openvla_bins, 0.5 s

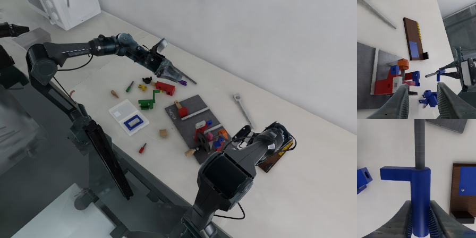R 259 145 854, -7 45 89, 70 -61 36, 17. L -6 -154 869, 84 47 28, 32 -2 -95, 30. Camera 907, 0 -58 -81

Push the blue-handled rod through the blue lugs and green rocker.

98 90 128 160 123 133 0 128 128 128 128 128 128 76
